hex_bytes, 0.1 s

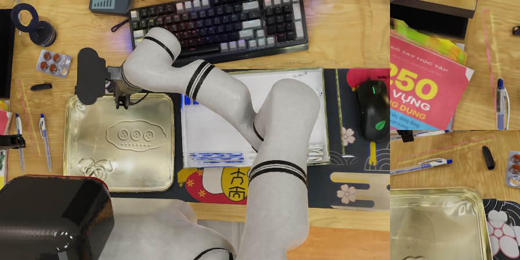R -311 833 159, -50 86 -1, 0 1 100, 2. L -538 810 42, 0 100 0, 99 0 16, 8. Camera 854, -16 98 8, 99 16 0

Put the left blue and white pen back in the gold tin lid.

7F9803806800800800FFF800800800800800800FFF
